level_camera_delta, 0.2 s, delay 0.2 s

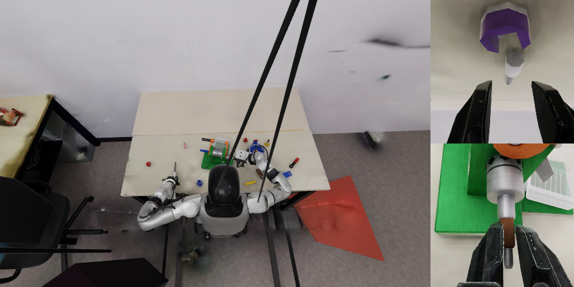R 107 1019 475, -66 68 31, 18 -25 95, 10. L -258 1077 379, -2 76 65, -100 0 -4, 31. Camera 1119, -1 87 49, 100 1 0

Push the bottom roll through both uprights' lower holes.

R497501501500500500490 L500500500500500500499
